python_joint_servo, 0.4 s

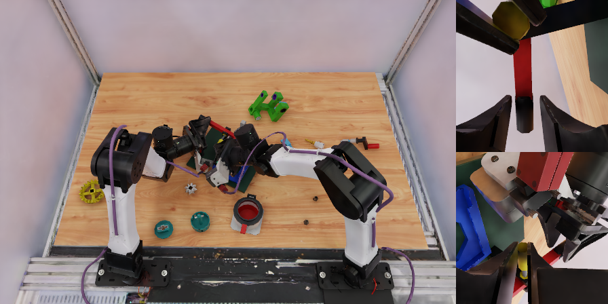R joints 43 113 66 9 -21 -102, 366 80 82, 29 76 -58, 26 52 81, 12. L joints -11 122 44 66 45 111, 458 114 91, 54 -83 -14, 9 23 -97, 32. Camera -172 22 954, 52 2 -86, 1 -100 -2
right.servo_j([0.758, 1.973, 1.148, 0.152, -0.359, -1.788])
right.gripper.move(0.012)
left.servo_j([-0.198, 2.133, 0.772, 1.151, 0.783, 1.930])
left.gripper.move(0.032)

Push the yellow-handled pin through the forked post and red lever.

right.gripper.move(0.000)
left.servo_j([-0.196, 2.134, 0.776, 1.164, 0.793, 1.932])
left.gripper.move(0.033)
